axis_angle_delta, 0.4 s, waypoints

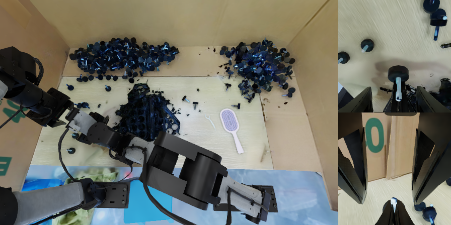R 245 335 100, 44 89 -9, 90 -44 1, 5. L 247 350 121, -2 1 -100, 89 -46 -2, 44. Camera 91 1 607, 34 2 -94, 2 -100 -1

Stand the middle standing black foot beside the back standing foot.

right gripper: 0.0
left position: 0.4 0.0 -2.4; rotation: 0.47 -0.87 0.15 2.1; gripper: 4.5
